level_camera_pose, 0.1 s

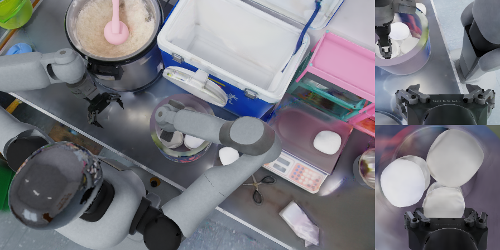R -6 1314 384, 16 94 29, -88 0 48, 82. L -276 1161 334, 31 90 -29, -68 0 -73, 101. Camera 1397, 0 97 26, 100 0 0
R498828346516594529412500548082 L431790333531590471432500427101

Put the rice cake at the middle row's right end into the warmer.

R499828346516595528412501548098 L431790333531590471432500427102
